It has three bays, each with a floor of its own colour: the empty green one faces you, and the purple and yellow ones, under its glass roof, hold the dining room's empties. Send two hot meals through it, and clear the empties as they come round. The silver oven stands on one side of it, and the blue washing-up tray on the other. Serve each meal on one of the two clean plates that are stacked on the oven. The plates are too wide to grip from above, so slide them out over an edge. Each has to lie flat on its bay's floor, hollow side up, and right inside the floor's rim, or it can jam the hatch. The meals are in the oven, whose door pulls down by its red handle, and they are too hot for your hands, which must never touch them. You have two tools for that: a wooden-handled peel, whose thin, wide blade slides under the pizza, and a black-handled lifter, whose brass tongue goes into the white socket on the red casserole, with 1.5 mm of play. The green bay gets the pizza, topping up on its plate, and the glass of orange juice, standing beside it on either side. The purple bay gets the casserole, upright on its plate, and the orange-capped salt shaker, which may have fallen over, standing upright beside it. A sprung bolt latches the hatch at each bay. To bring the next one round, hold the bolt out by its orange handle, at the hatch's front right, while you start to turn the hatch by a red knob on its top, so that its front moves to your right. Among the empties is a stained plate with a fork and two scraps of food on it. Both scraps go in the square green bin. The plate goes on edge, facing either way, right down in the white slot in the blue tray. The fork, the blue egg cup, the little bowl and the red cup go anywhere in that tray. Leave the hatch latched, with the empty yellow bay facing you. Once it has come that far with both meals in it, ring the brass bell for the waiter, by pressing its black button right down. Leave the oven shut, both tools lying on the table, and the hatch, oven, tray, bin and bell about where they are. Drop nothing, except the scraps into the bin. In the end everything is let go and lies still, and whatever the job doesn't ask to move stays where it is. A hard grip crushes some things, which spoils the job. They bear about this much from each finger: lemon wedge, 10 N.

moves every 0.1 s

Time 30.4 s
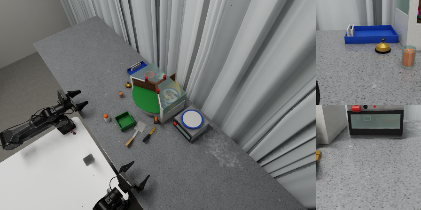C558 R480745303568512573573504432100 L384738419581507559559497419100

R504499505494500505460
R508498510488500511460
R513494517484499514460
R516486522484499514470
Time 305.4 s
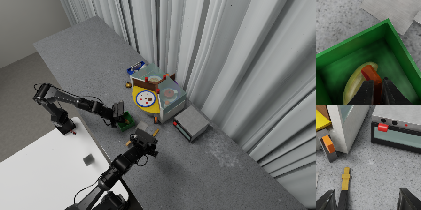C558 R495712331547558567582500443049 L451751380552586504511498401010

L505503497499500496491
L505500498500500497491
L505497498
L505496498
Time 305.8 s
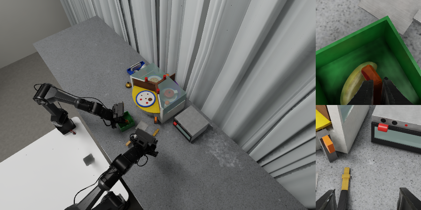C558 R495712331547558567582500443049 L451752380553585504511498401010

L505496499
L505496499
L505496499
L505496499
L504496499
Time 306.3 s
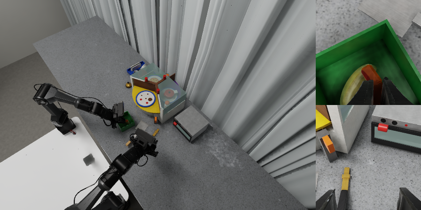C558 R495712331547558567582500443049 L451751380554584504511498401010

L503498499
hold
hold
hold
hold
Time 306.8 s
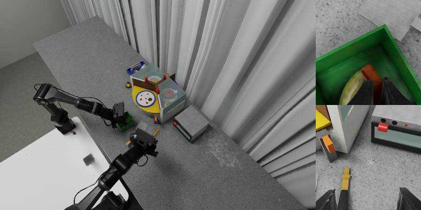C558 R495712331547558567582500443049 L452751380554584504511498401009

L500501500500500500516
L499501500500500500516
L500500500500500500512
hold
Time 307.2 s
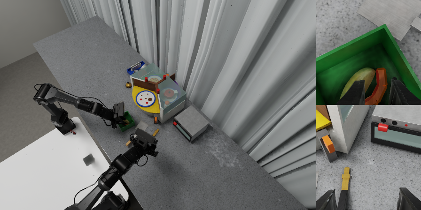C558 R495712331547558567582500443049 L452751380554584504511498401023

hold
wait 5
L500484501499499499500
L500467501498498499500
L501467504494493497500
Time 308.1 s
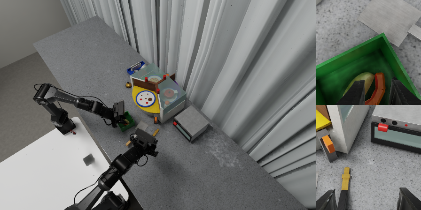C558 R495712331547558567582500443049 L453746379555583504512497401023

L500474506489488495500
L500485508486484494540
L501490509483482493540
L503490509483481492535
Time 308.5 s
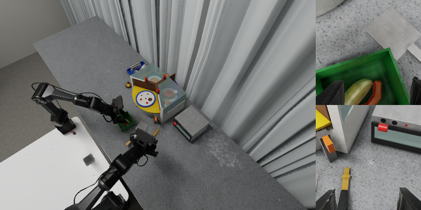C558 R495712331547558567582500443049 L454741382559580502527483405062

L504490509482481492516
L505491510482481492506
L505491510482481491500
L505491511482481491500
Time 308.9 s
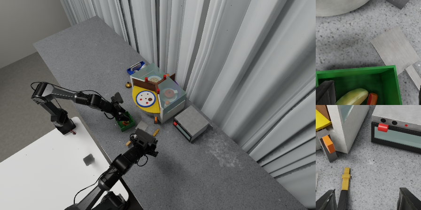C558 R495712331547558567582500443049 L456740386565576502544465417073

L506491512482481491500
L506491513482482491500
L507490514482482491500
L507490515482482491500
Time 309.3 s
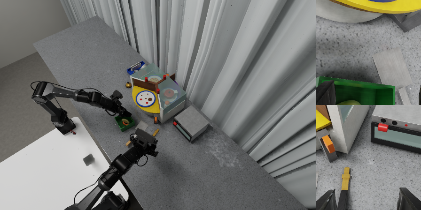C558 R495712331547558567582500443049 L457739390570571503555448435073

L508490515482481490500
L509491516481481490500
L509492517481481490500
L510493518482482491500
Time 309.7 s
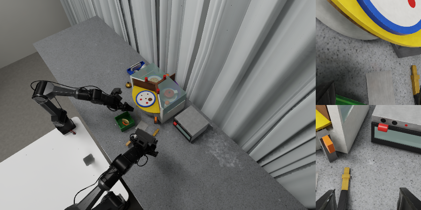C558 R495712331547558567582500443049 L459737396575566506561433457073

L510495518481482491500
L511497519481482491500
L512497520481482491500
L512498520482483491500
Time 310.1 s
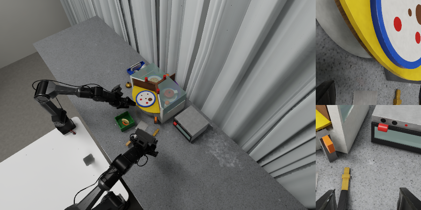C558 R495712331547558567582500443049 L462737402578561509562424482073

L511497518484485492500
L510496515486487492500
L508494509490491493500
L506494508492492494500
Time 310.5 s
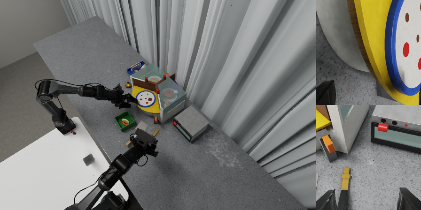C558 R495712331547558567582500443049 L464739406580559512560420499073

L505495508492493495500
L505496510492492495500
L505497511493492495500
L506496510492492495500
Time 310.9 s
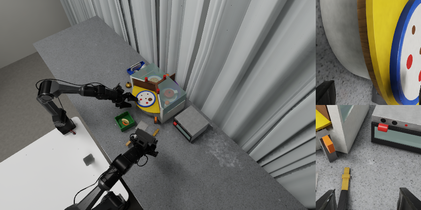C558 R495712331547558567582500443049 L464740409579559514558419509073

L505495508494494496500
L504494506496496496500
L504492504497498496500
L503492503498498496500
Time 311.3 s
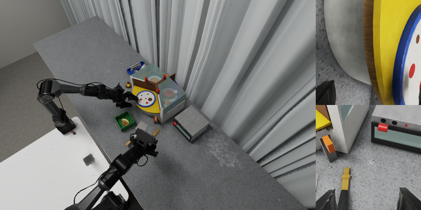C558 R495712331547558567582500443049 L464741410579559514558420512073

L503492502498499496500
L503492502498498496500
L503493502499499497500
L502494501
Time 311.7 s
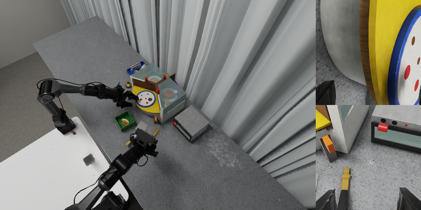C558 R495712331547558567582500443049 L465740410580558515556419514073

L501496501
L500497500
hold
hold
L509503502
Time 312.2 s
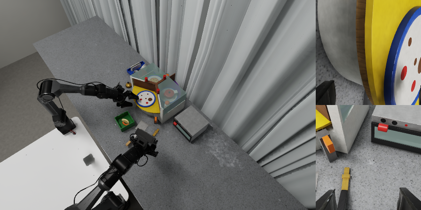C558 R495712331547558567582500443049 L465739411581557515555418514073

L518508504
L520516505501500499500
L516522504
L507527502
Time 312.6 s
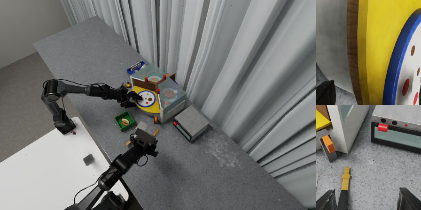C558 R495712331547558567582500443049 L471743412582556515554417514073

L500530500
L497524499
L496517499
L495517499499500505500
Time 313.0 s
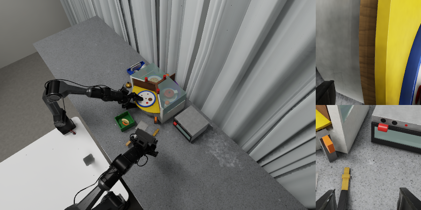C558 R495712331547558567582500443049 L472745412584552515551415514073

L495517499499500505500
L495517499499500505500
L495517499499500505500
L487517497499500506500
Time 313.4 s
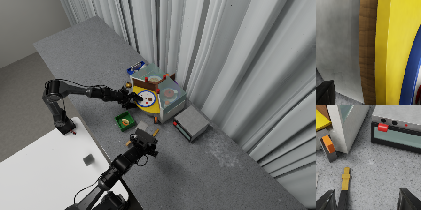C558 R495712331547558567582500443049 L472745412584552515550415513073

L479518496499500506500
L471518495499500506500
L466518494499500507500
L465519494499500507500
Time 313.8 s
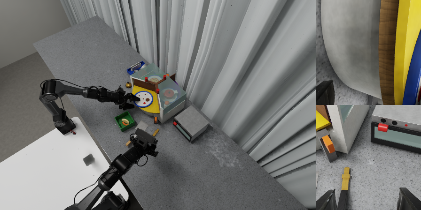C558 R495712331547558567582500443049 L466745411585551515550414513075

L465520494499500507500
L473519495499500508500
L482519497499500508500
L487507498499500508500
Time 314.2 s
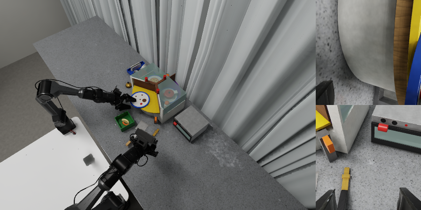C558 R495712331547558567582500443049 L461746410585551515550414513075

L489495499499500508500
L489489499499500505500
L491484499500500499500
L494483499501500491500
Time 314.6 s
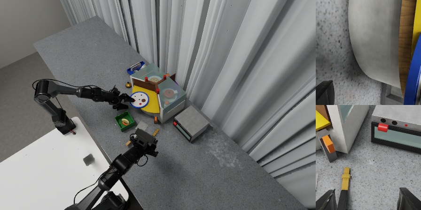C558 R495712331547558567582500443049 L457745410582556515554417514075

L496482499503500484500
L497481500504500479500
L498479500504500477500
L498477499504500476500
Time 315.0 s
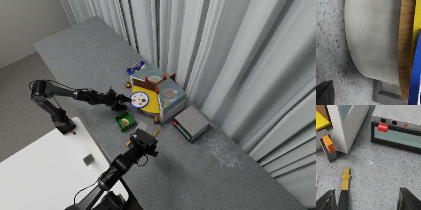C558 R495712331547558567582500443049 L455745409589543516541410511075

L498476499504500476500
L497475499504500476500
L495474498505501477500
L498475499504501482500
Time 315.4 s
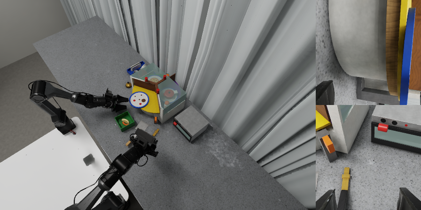C558 R495712331547558567582500443049 L452743409595525517524403508075

L501477499502501487500
L503480500501500491500
L503482500501500493500
L503484500501500494500
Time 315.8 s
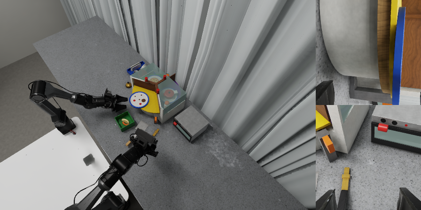C558 R495712331547558567582500443049 L452741409596521517520402507075

L503484500501500494500
L503486500501500495500
L502490500501500496500
L502493500
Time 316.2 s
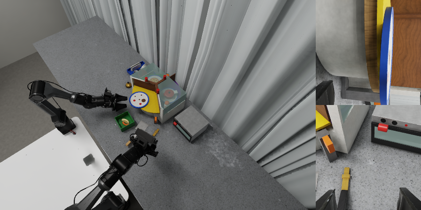C558 R495712331547558567582500443049 L452738409597517517516401506075

L501496500
L501498501
hold
hold
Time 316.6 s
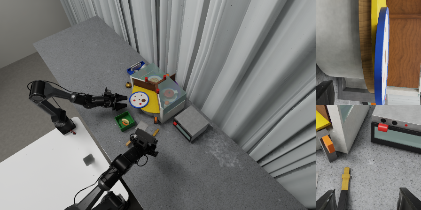C558 R495712331547558567582500443049 L453737409597516518515401506075

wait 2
L506500501501501495500
L512499502501501491500
L512501502501501492500
L511503502501501493500
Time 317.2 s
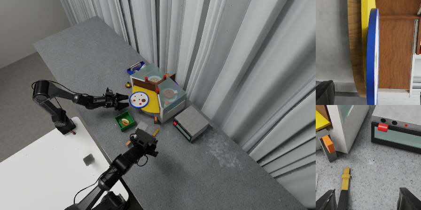C558 R495712331547558567582500443049 L456736410598507518506400504075

L510503501501501494500
L510502501501501493500
L509502501501502494500
L509502501500502496500
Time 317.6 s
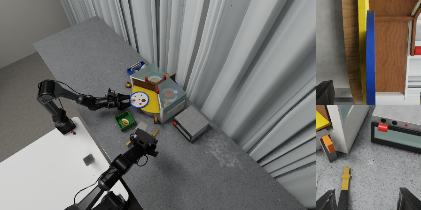C558 R495712331547558567582500443049 L459736410598499517499400503075

L509503500
L508504499
L505504499
L502503499
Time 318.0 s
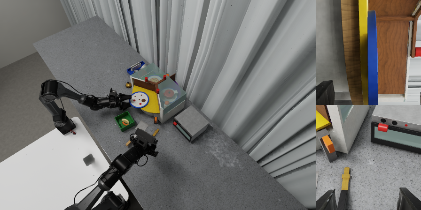C558 R495712331547558567582500443049 L461737411599498517498400503075

L501503499
L501502498
L501502499500500501460
L500501500500500501460
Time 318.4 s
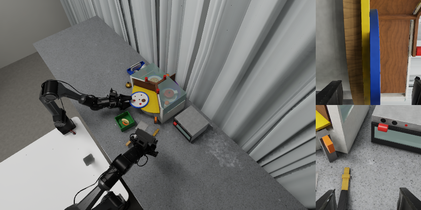C558 R495712331547558567582500443049 L461737410599498516498400503051

L500501500500500501460
L500502499500500501460
L500502500500500501471
L500501500500500501490
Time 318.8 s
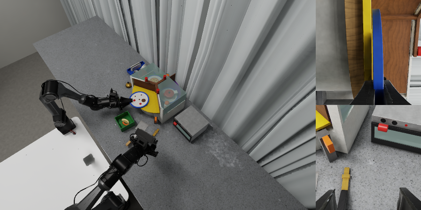C558 R495712331547558567582500443049 L461737410599499516499400503007

L500500500500500500494
L500500500500500500494
L500499500500500500494
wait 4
L493492500
L487485500501499501494
L475483506506497503494
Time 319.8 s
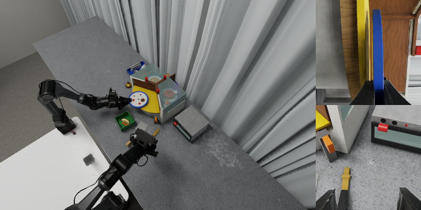C558 R495712331547558567582500443049 L459735410599501517500400503007

L465486513510495505494
L462491517513494506494
L461493519514493507494
L462493520515492508494
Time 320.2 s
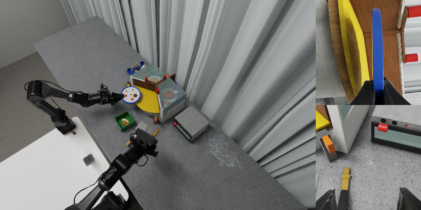C558 R495712331547558567582500443049 L447730416597504523506401491007

L466494519514492507494
L467495522515492509494
L466496526516491510494
L474499521513492509494
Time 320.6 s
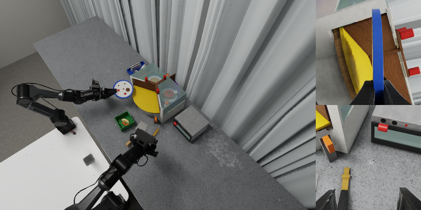C558 R495712331547558567582500443049 L436726423594507533515404475007

L478499523514492511494
L478499527515492513494
L479497533516490516494
L483494536517491517494
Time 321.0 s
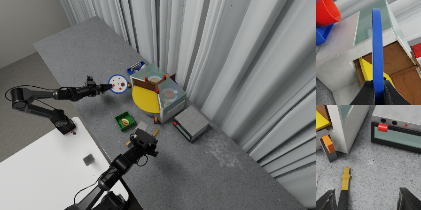C558 R495712331547558567582500443049 L428724431589513543531412463007

L490494536517493519494
L493495538516493520494
L499497538515495522494
L503501540514496524494
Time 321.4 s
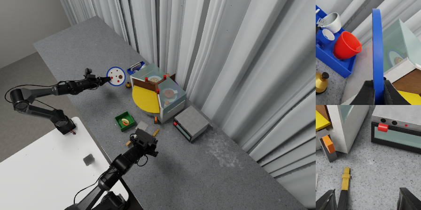C558 R495712331547558567582500443049 L426719443582522552550428451007

L508504541511498525494
L511506542511499525494
L514506543510501525494
L517505543510502525494
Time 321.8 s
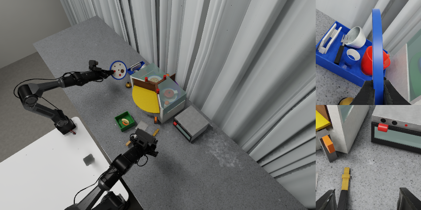C558 R495712331547558567582500443049 L430718456574535557566448445007

L512505531507502519494
L513505530507504518494
L515505532507504518494
L514504529506504516494
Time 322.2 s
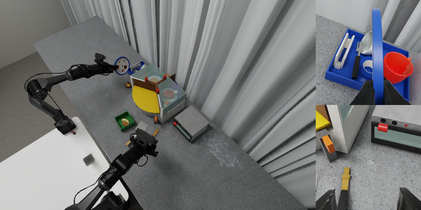C558 R495712331547558567582500443049 L435719466569545557572466440007

L515503530506504515494
L517502533507505516494
L517500532507505515494
L517500533507506515494
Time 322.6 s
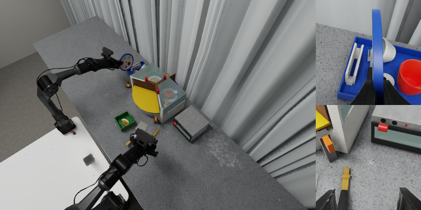C558 R495712331547558567582500443049 L442720476564552556573481434007

L517499534508507515494
L516498533508507514494
L510497521506505510494
L508498516504504507494
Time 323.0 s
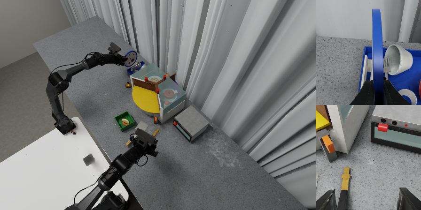C558 R495712331547558567582500443049 L448722486560557555570495429007

L507498514504503505494
L507498515504503505494
L506497513504503504494
L504495511504503503494
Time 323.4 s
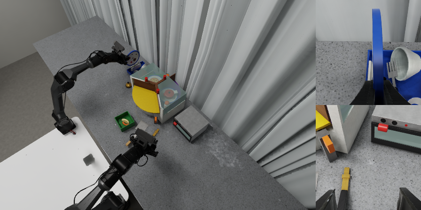C558 R495712331547558567582500443049 L451725491559560555568501427007

L502493508504503502494
L502491506503502501494
L502490505503502501494
L502489505503502501494
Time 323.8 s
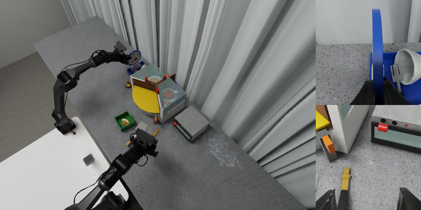C558 R495712331547558567582500443049 L453727494558560555566504425007

L501489505503502501494
L499488503
L498487501
L497486499
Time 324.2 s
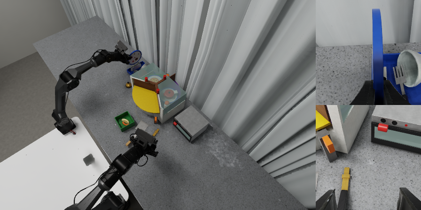C558 R495712331547558567582500443049 L454728495558561554565505424007

L497485498
L497485498
L496485498
L497486498
L497487498
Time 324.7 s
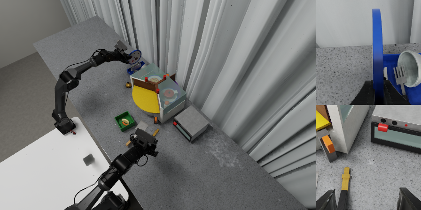C558 R495712331547558567582500443049 L453726495558560554565506424007

L498490498
L499494499
hold
hold
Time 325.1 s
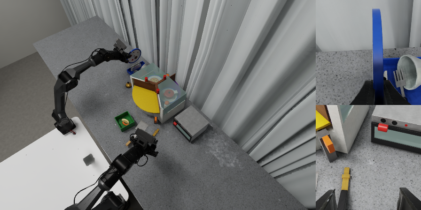C558 R495712331547558567582500443049 L453724495559559555565506424007

hold
L501505500498500499494
L501508501497500498494
L501511501496501498494
L501513501497501498494
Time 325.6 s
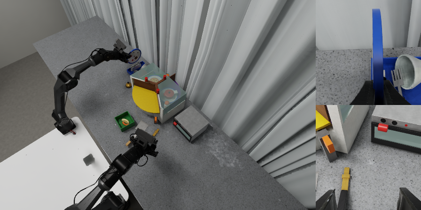C558 R495712331547558567582500443049 L453725495560560553565503424007

L502515501497501498494
L503515502497501498494
L503512502497501498494
L502510502
